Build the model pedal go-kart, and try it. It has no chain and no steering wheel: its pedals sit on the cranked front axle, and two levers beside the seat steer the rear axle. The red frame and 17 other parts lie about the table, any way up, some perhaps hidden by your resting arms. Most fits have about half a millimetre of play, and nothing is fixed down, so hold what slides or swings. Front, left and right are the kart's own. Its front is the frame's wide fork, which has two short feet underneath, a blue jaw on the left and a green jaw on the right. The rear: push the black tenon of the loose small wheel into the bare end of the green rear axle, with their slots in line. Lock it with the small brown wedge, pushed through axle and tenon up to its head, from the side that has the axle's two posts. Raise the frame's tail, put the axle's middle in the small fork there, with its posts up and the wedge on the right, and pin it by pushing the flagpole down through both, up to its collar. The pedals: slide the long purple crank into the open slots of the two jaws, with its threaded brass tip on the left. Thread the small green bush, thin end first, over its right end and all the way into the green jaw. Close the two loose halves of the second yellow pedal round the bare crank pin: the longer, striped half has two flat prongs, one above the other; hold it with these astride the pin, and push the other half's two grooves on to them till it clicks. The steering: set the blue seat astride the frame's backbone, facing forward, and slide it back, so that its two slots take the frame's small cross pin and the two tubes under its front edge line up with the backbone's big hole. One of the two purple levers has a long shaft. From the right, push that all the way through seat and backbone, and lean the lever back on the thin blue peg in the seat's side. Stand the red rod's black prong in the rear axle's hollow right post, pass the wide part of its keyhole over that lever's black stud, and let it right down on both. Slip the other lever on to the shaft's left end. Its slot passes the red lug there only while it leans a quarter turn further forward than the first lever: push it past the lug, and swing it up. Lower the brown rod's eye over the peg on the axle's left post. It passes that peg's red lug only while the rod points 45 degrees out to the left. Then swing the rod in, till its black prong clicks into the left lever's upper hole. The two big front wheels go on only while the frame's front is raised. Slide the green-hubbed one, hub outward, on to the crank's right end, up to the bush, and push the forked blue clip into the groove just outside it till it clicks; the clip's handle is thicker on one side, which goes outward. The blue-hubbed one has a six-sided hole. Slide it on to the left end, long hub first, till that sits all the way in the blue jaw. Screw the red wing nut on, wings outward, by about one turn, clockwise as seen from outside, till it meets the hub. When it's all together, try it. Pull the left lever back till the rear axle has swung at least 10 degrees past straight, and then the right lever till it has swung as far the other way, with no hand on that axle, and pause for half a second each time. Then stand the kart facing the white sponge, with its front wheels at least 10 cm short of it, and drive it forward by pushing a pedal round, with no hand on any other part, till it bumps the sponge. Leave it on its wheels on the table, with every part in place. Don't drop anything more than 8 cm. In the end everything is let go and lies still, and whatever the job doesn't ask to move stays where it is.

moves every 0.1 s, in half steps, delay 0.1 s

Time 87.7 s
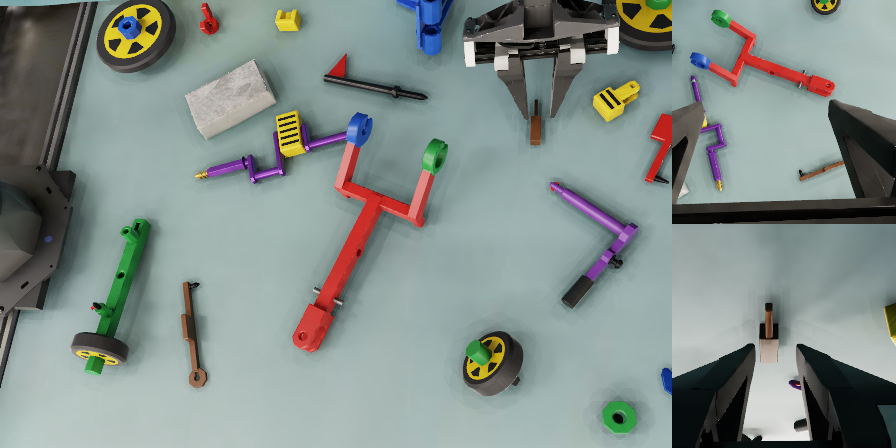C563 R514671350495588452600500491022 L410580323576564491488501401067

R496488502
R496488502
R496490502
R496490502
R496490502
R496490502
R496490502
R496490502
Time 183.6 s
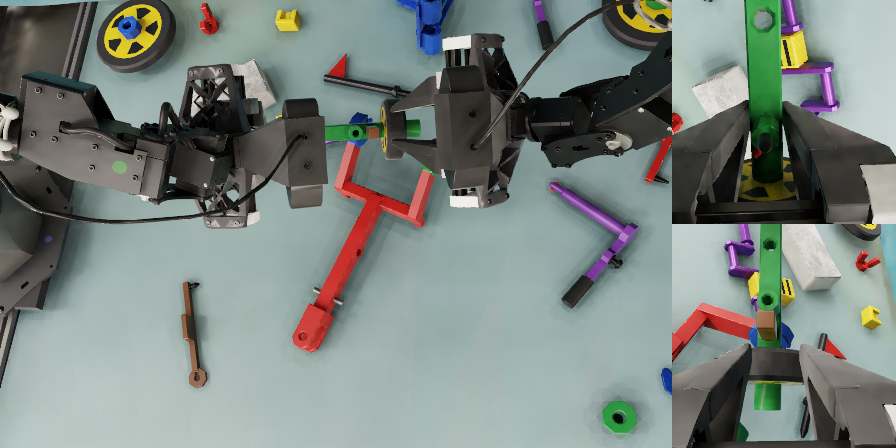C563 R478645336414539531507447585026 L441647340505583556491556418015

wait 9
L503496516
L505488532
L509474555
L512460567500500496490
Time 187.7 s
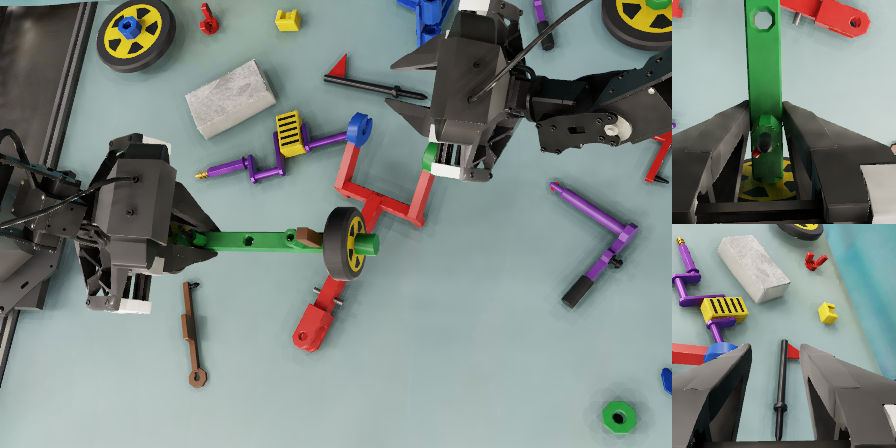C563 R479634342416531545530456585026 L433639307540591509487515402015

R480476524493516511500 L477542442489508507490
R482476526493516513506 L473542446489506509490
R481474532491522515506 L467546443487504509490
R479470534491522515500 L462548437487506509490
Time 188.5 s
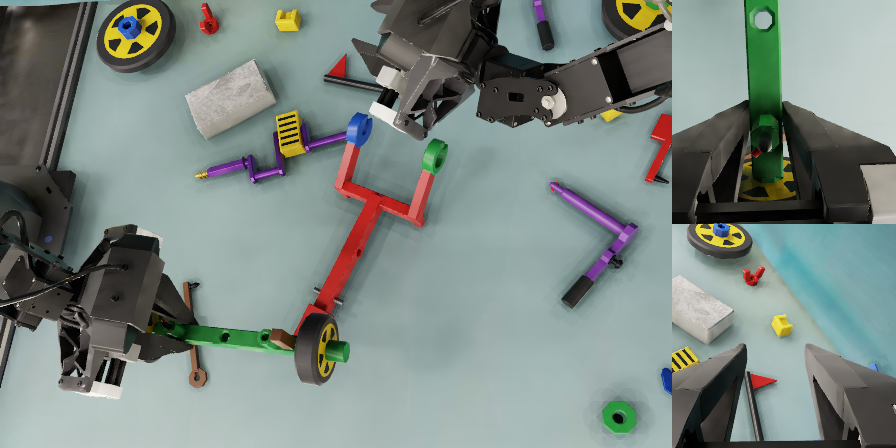C563 R475626354428525565560474576031 L422650288535593491483497402015

R489478539479536518500 L478528476497504506490
R491482537479536518500 L487522487499502506490
R491490531477534516500 L493518493
R492496529475534516500 L494516495
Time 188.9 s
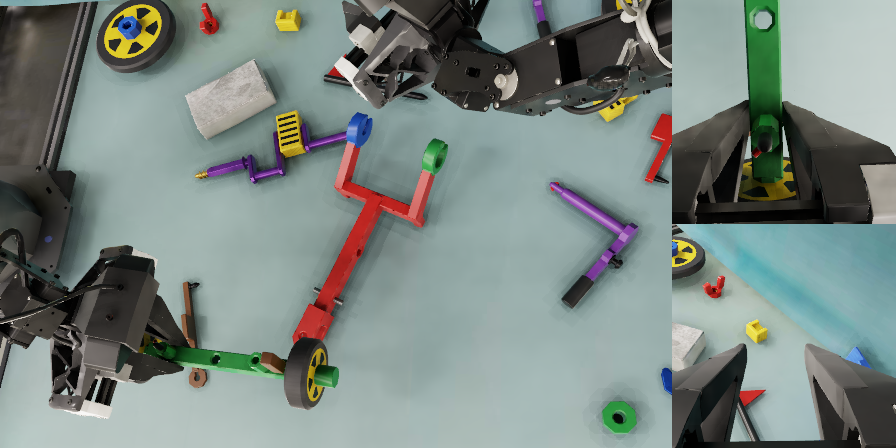C563 R475623361441528576577491563031 L420652284533593487482493402015

R494502523475534514500 L494516495
R494506519475534512500 L494516495
R493510511473532512500 L494516495
R493514507471530511500 L494516497
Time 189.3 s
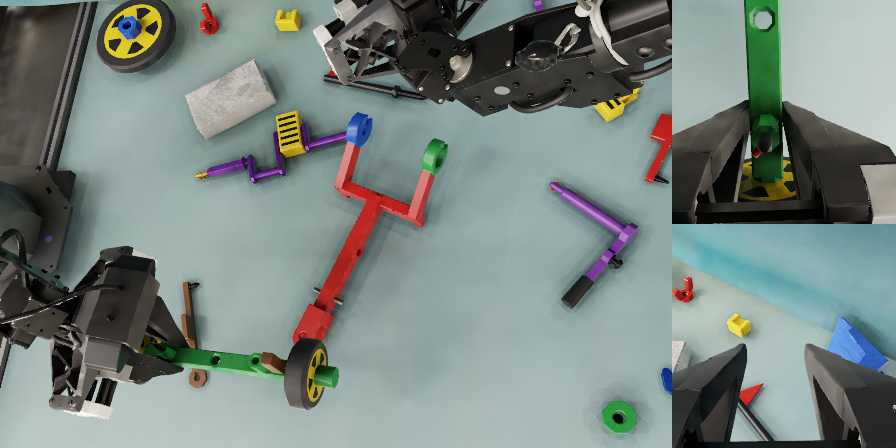C563 R475625365456537582589506545031 L420652284533593487483493402015

R492520499471530511500 L494516497
R492524495471530509500 L496512496
R489528487469528509500 L496512496
R488528483469526509500 L496512496
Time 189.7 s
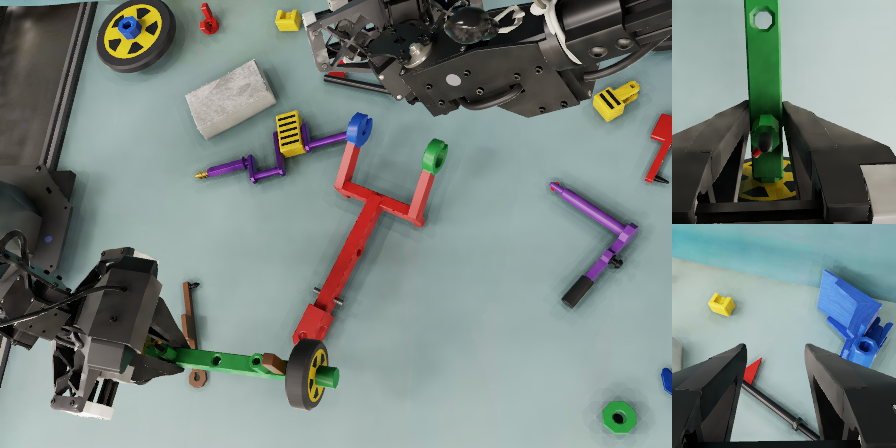C563 R476630365471550581596517524031 L419653284533594487483493402015

R486530477466526507500 L496510494
R486532473466526507500 L496510496
R483536465466524505500 L496510496
R480536460464524505500 L496510496
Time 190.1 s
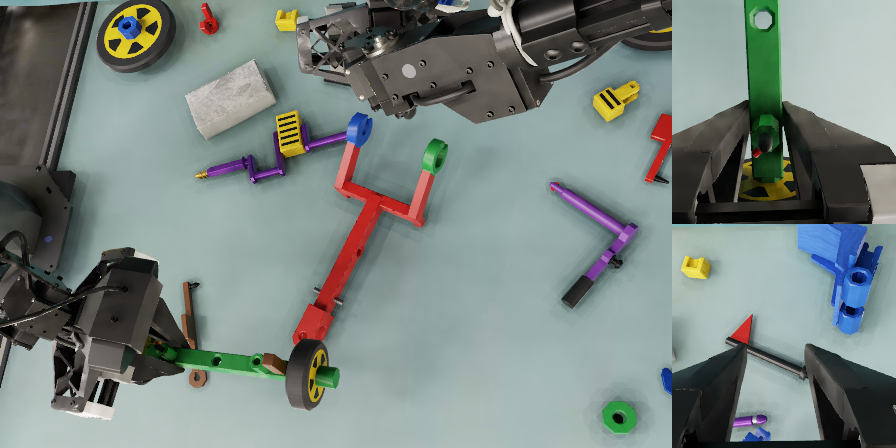C563 R476637361483566573597523502031 L419653284533594488483493402015

R478536454464522505500 L496510496
R476536452464522505500 L496510496
R475534446464522503500 L496510496
R473532442462520503500 L496510496
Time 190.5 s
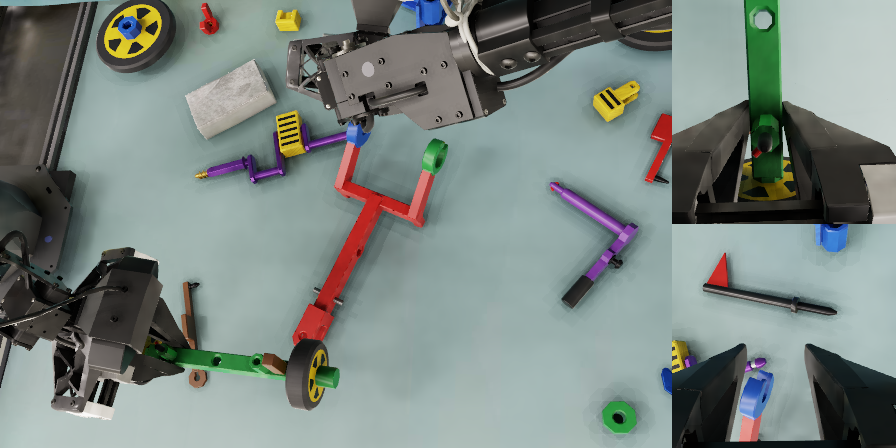C563 R474645352492581558596522482031 L419653284533594488483493402015

R470530436462520503500 L496510494
R468528434462520503500 L496510496
R468524428462518503500 L496510496
R466522427460518503500 L496510496
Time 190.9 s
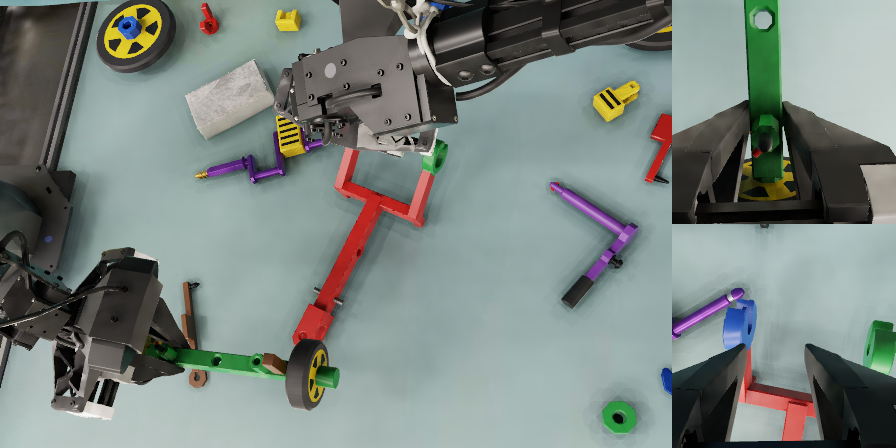C563 R471652341499593537592515464031 L419653284533594487483493402015

R466516429462516503500 L496510496
R468510436468512503500 L496510496
R474506452476508504500 L498506496
R475506464482506504500 L498504498
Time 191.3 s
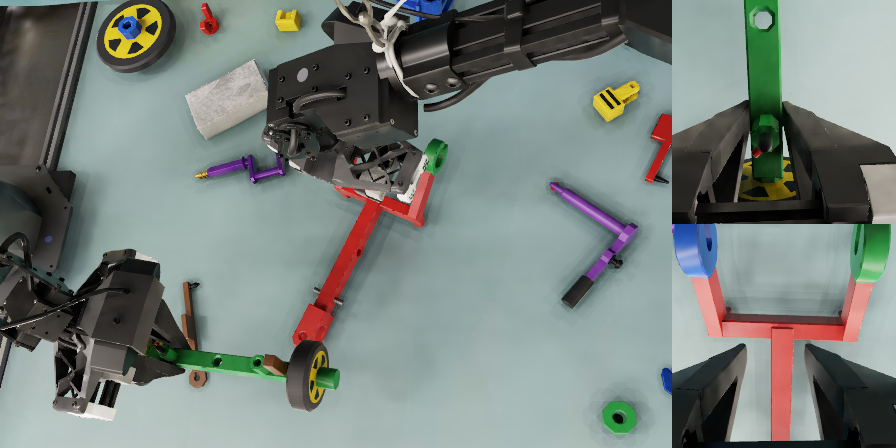C563 R468657329503599516588505453031 L419654284532594488483493402015

R476506472484504503500 L498502498
R478506476486504505500
R480504480490502505500
R483498489494500504500
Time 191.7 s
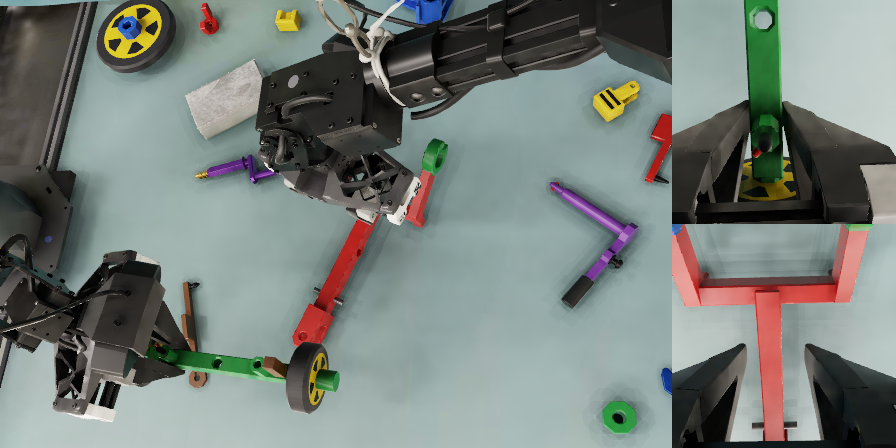C563 R466659323504600506586499449031 L419654283532594488482493402015

R484500495
R486504501
R486506501501500506500
R488510503
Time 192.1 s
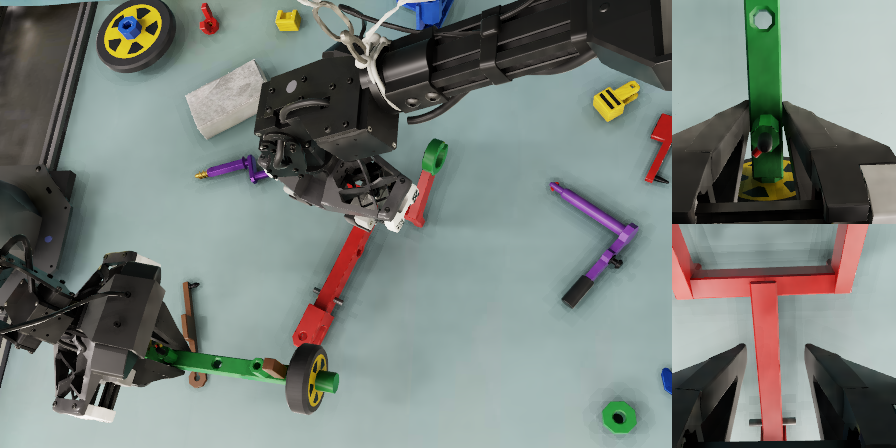C563 R465661322504600504586498449031 L419654283532594488482493402015

R490510503
R494506503
R496504502
R496500502
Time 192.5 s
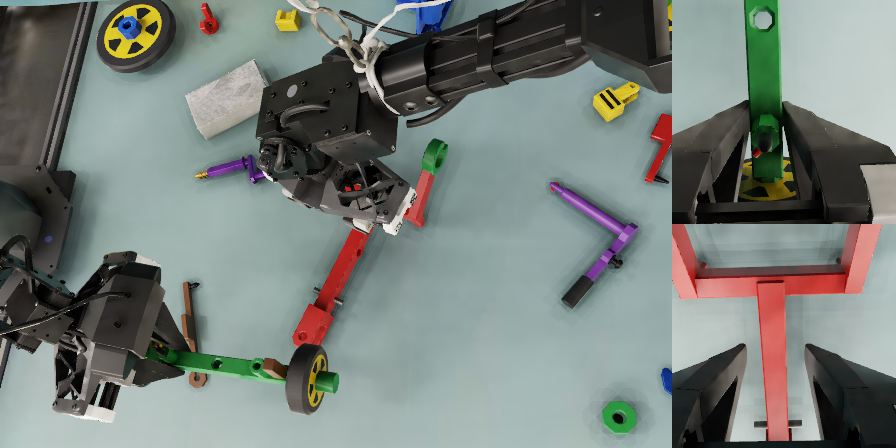C563 R464662322503600504586499449031 L419654283531594488482493402015

R496500502
R496498502
R496498502
R496500502
R496498502
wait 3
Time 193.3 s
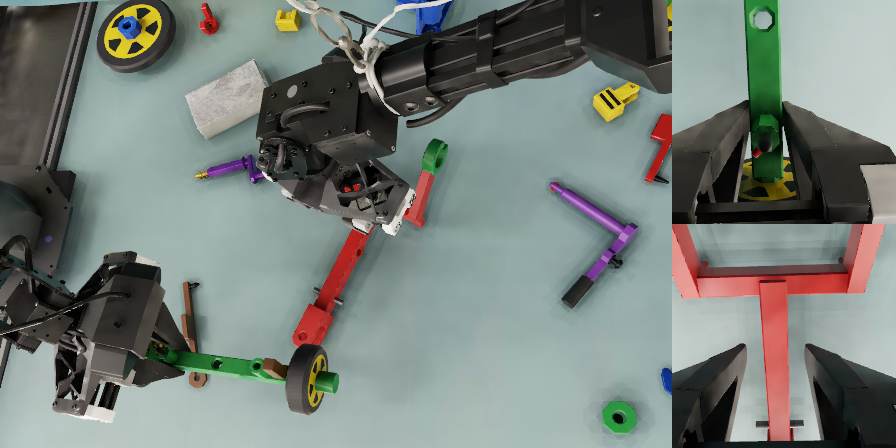C563 R464662322502600504586500449031 L419654283531594488482493402015

hold
R502510502502500500500
R502520504504500498500
R502526504
R504528502504498496500
R504528500
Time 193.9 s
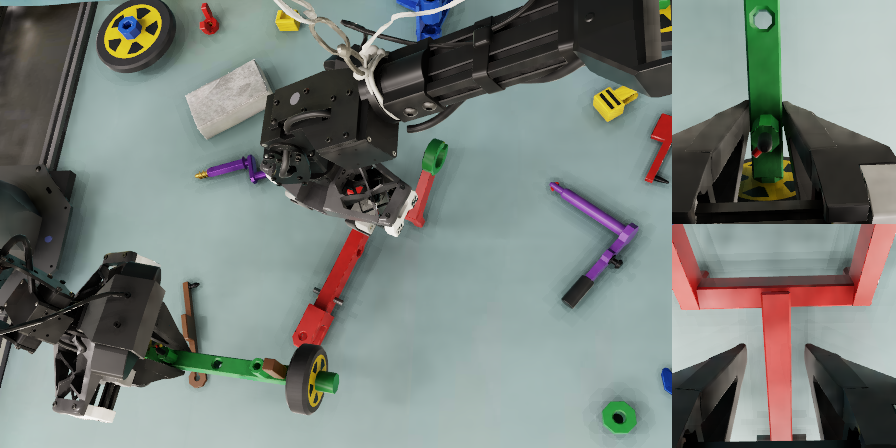C563 R464665323503600505586500450031 L419654283531594488482493402015

R504526498
R502518498
R500516498
R500516498
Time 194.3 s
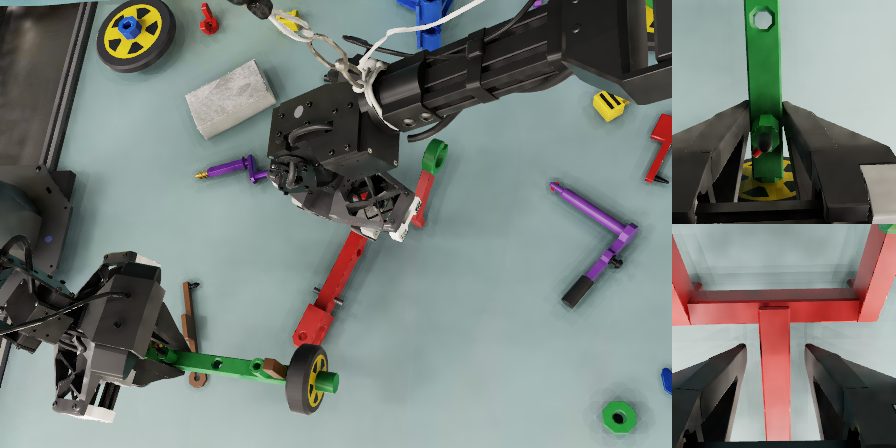C563 R465669323504600506587500450031 L419654283532594488482493402015

R502518498
R502512498
R500508498
R502508498
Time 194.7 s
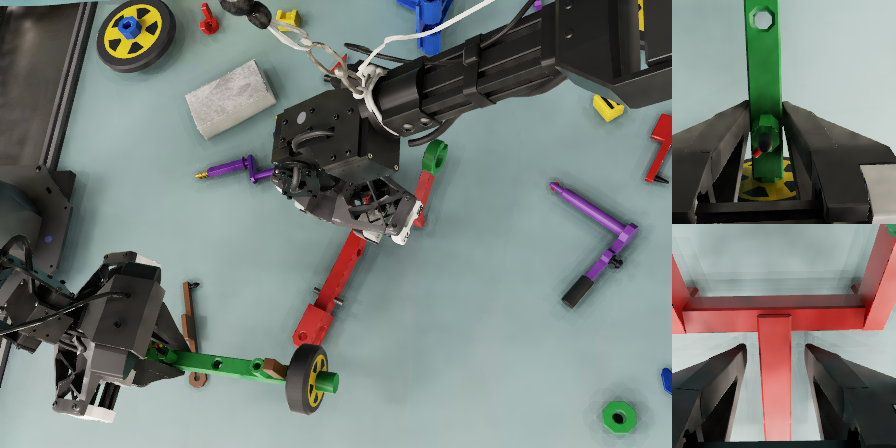C563 R465671323504600506587500450031 L419654283532594488482493402015

R502510500
R502512498
R502506500
R502504498
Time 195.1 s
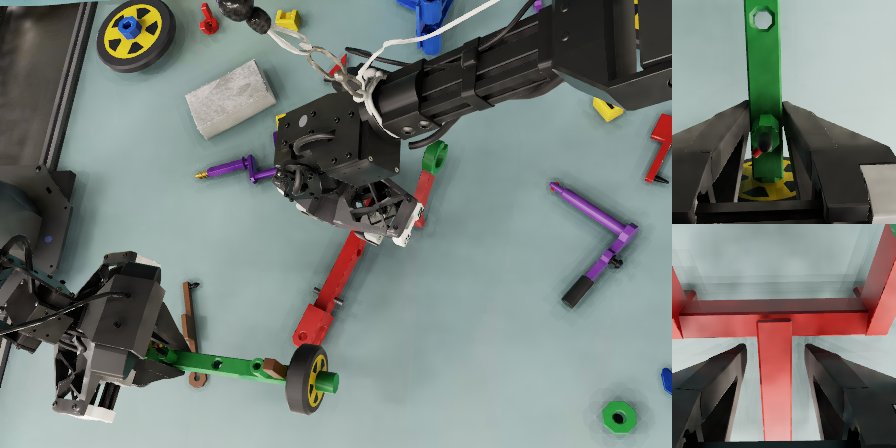C563 R465673323504600506587500450031 L419654283532594488482493402015

hold
hold
hold
R500500498500502500476
R500500498500500500476
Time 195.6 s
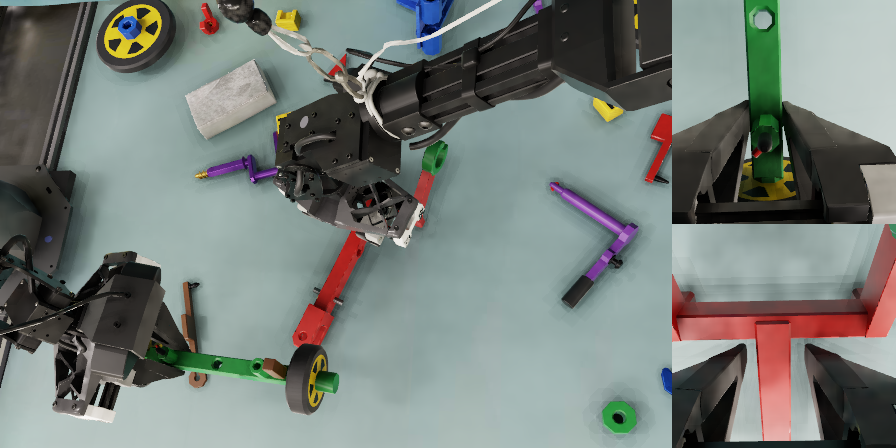C563 R465673323504600506587500450026 L419654283532594488482493402015

R500500498500500500487
R500500500500500500493
R500500500500500500493
R500500500500500500493
R500494500
R500486502498498500490
R498480504496488502490
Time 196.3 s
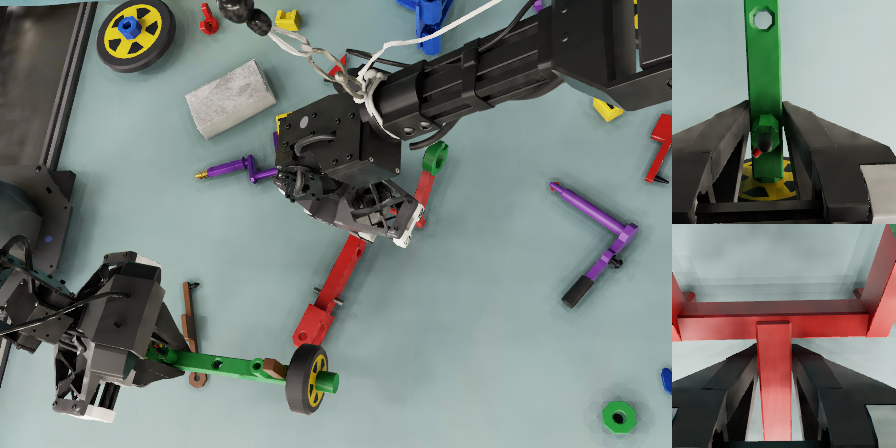C563 R465673323504600507587500450015 L419654283532594488482493402015

R497476506492480503490
R493476507489474507490
R491476509489474507490
R489478509489474509490
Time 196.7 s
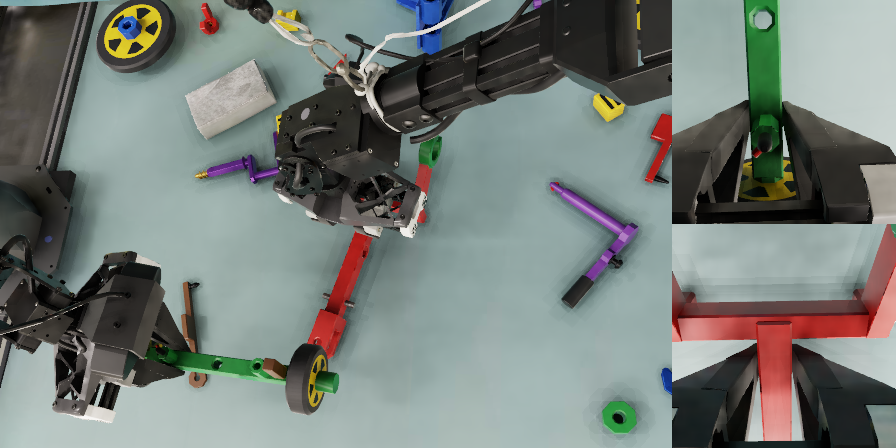C563 R465672323504600502593497463015 L419654283532594488482493402015

R487478509489474509490
R485476507489474509490
R485476507489474509490
R482482504489474511490
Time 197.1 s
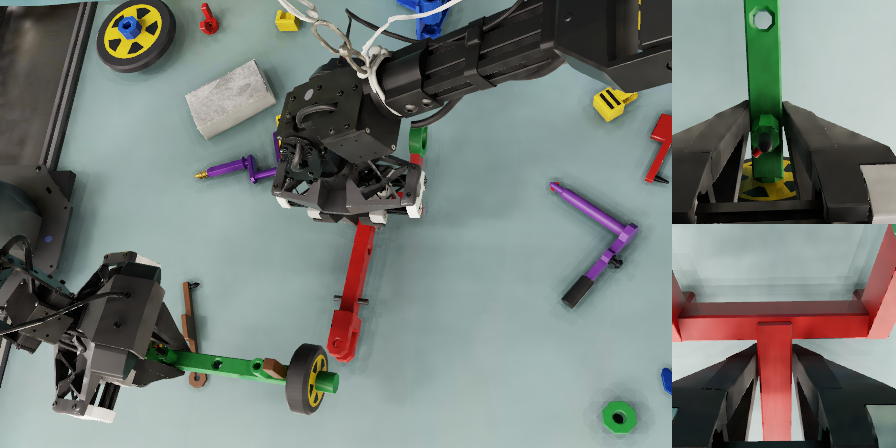C563 R465672323503600496598496481015 L419654283532594488482493402015

R480490506489478511490
R481492508493484509490
R485496509497494506490
R487496509
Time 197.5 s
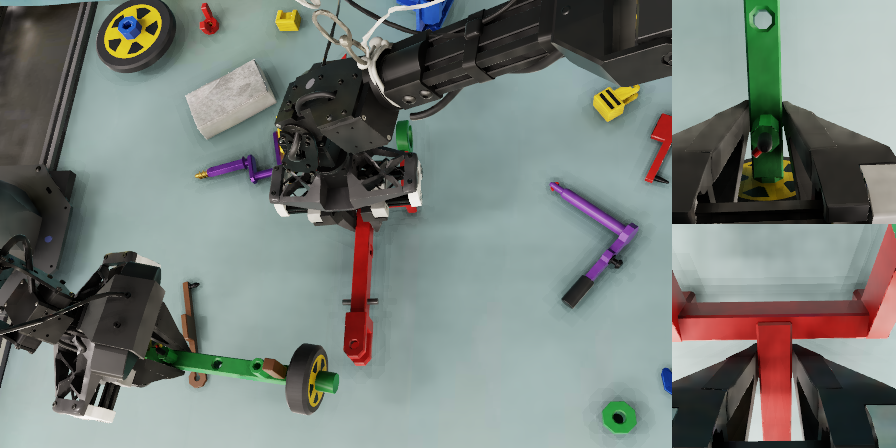C563 R464672322501600491600498495015 L419654283532594488482493402015

R487500509
R491502509
R491502509
R491502509
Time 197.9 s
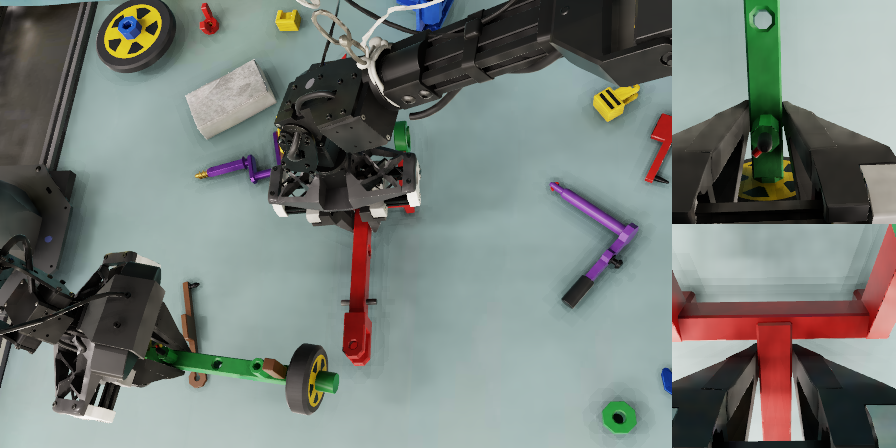C563 R463672322500600490600500496015 L419654283532594488482493402015

R491502509
R491502509
R491502509
R493502509
R493502509
R491502509
R493502509
R493502509
R493502509
R493502509
R493502509
R493502509
R493502509
R493500509
R493502509
R493502509
R493500509
R493500509
R493500509
R498502504
R502504500
R504504500
hold
R504500502
